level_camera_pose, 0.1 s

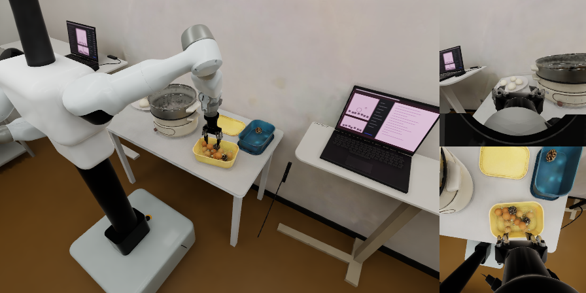R -37 780 867, 0 100 1, 92 0 -38, 60. L -611 718 1154, 36 26 90, 90 17 -41, 89. Camera 913, 0 68 74, 100 0 0
R491695467500600501592500462060 L347679539536526590590517459089

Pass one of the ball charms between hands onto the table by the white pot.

R494696467500600500592500462053
